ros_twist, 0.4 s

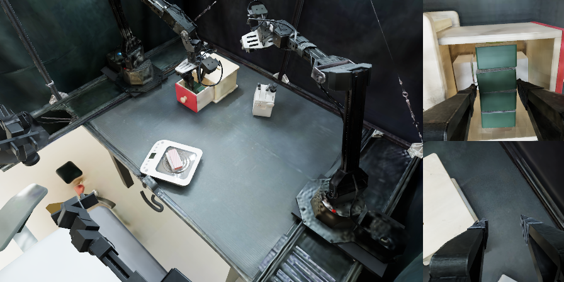R 300 91 192, 33 60 -73, 88 -47 1, 31. L 79 189 89, 0 -12 -99, -100 -2 0, 37. Camera -522 -440 794, 47 42 -77, 68 -74 1

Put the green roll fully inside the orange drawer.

right_twist: {linear: {x: 0.000, y: 0.000, z: 0.000}, angular: {x: 0.00, y: 0.00, z: 0.00}}
right_gripper: {position: 0.031}
left_twist: {linear: {x: -0.001, y: -0.001, z: 0.001}, angular: {x: -0.01, y: -0.01, z: -0.01}}
left_gripper: {position: 0.052}
